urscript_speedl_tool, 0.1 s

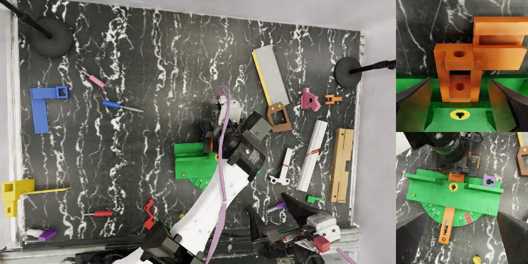R 256 479 -201, -22 54 81, 97 9 21, 91. L 191 699 -77, 0 98 18, 100 -1 2, 70. Camera 723, 18 98 -7, 98 -18 0

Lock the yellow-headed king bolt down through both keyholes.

speedl(in_tool([0.000, 0.000, 0.000, 0.00, 0.00, 0.00]), a=5) # right
rq_move(1) # right
speedl(in_tool([-0.001, 0.010, 0.000, 0.00, 0.00, 0.00]), a=5) # left
rq_move(54) # left
